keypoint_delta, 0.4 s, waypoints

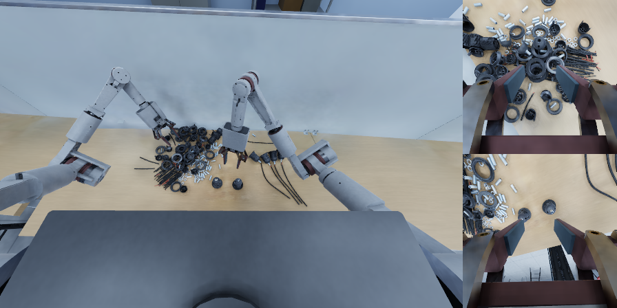R 8 557 271, -7 98 -19, 94 0 -35, 49. L -286 609 427, 35 91 -23, -54 -1 -84, 51. Base. Head 0 60. Camera 744, 1 87 49, 100 -1 0

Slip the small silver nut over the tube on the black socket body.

R502498501500500500500500500 L500500500498500496503500504 B500500500 E500500
